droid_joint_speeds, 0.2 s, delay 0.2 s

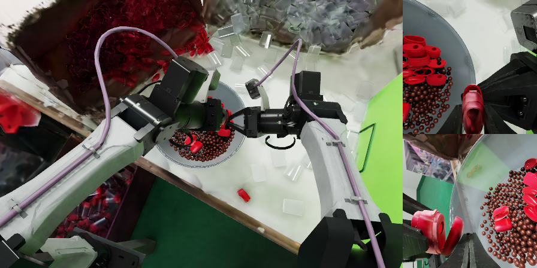R joints 14 123 101 -52 -63 -13, 406 23 171, -10 89 -45, 54 -33 -77, 0. L joints -19 93 76 -33 16 -33, 398 47 206, 50 -45 -74, 0 -85 52, 18. Camera 153 1 752, 32 12 -94, 33 -94 -1

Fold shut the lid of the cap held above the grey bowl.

[0.04, -0.09, -0.07, 0.02, 0.00, 0.09, 1.00, 0.00, 0.00, 0.00, 0.00, 0.00, 0.00, 0.88]
